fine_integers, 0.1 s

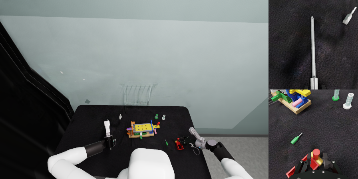R 448 -347 65, 42 70 -58, 81 -58 -10, 27. L 419 271 37, 46 14 -88, 29 -96 0, 32. Camera -79 65 1197, 70 2 -71, 5 -100 3
44821,-34737,6480,-21789,-10538,-10495,2684,41884,27131,3691,-29434,-4393,-7572,3184

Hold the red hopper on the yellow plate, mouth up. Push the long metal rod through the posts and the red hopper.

45130,-34117,5882,-21787,-10537,-10480,2692,42292,27317,2907,-29424,-4398,-7557,3256
